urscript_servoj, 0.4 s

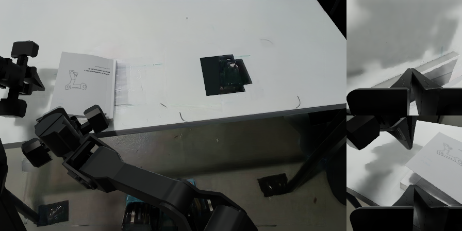R joints 64 139 112 2 23 6, 360 320 28, 72 57 -39, 64 -76 7, 0. L joints 27 125 119 -71 24 -63, 452 401 40, 37 -27 -89, 92 1 38, 0. Camera -13 18 622, 58 4 -81, 9 -100 2
servoj([1.1083, 2.4274, 1.9582, 0.0364, 0.4017, 0.1006]) # right
rq_move(255) # right
servoj([0.4723, 2.1825, 2.0786, -1.2411, 0.4230, -1.0987]) # left
rq_move(255) # left

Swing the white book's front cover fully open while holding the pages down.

servoj([1.1003, 2.5224, 2.1332, -0.0428, 0.4033, 0.1013]) # right
servoj([0.4678, 2.1690, 2.0524, -1.2217, 0.4242, -1.1208]) # left
